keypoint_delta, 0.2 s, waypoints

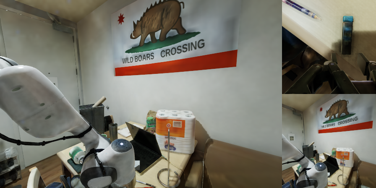R -69 558 420, 0 98 17, 100 0 -1, 42. Camera 599, 0 12 99, 100 2 0

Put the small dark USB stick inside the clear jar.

R502502501495500499504500499
